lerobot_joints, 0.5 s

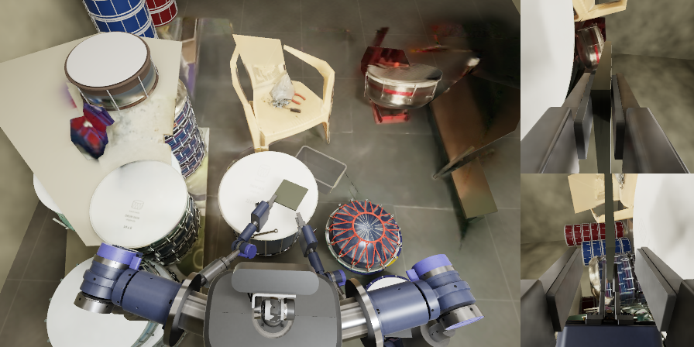R joints 80 -100 -94 -70 4 -23 82, 429 -121 628, 95 30 -12, -13 1 -99, 36. L joints 79 114 -76 -50 -16 -17 -60, 533 -7 613, 84 -52 -14, 15 -2 99, 10. Camera -119 16 2027, 49 3 -87, 4 -100 -1
{"right_j1.pos": 80.5, "right_j2.pos": -99.6, "right_j3.pos": -94.1, "right_j4.pos": -70.0, "right_j5.pos": 3.5, "right_j6.pos": -22.8, "right_j7.pos": 81.8, "right_grip.pos": 40, "left_j1.pos": 78.8, "left_j2.pos": 113.7, "left_j3.pos": -76.5, "left_j4.pos": -50.4, "left_j5.pos": -16.5, "left_j6.pos": -17.4, "left_j7.pos": -59.8, "left_grip.pos": 12}

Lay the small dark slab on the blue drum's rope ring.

{"right_j1.pos": 86.5, "right_j2.pos": -99.8, "right_j3.pos": -93.1, "right_j4.pos": -65.5, "right_j5.pos": 3.0, "right_j6.pos": -21.0, "right_j7.pos": 81.3, "right_grip.pos": 41, "left_j1.pos": 78.9, "left_j2.pos": 114.0, "left_j3.pos": -76.8, "left_j4.pos": -51.0, "left_j5.pos": -16.5, "left_j6.pos": -17.3, "left_j7.pos": -59.3, "left_grip.pos": 0}
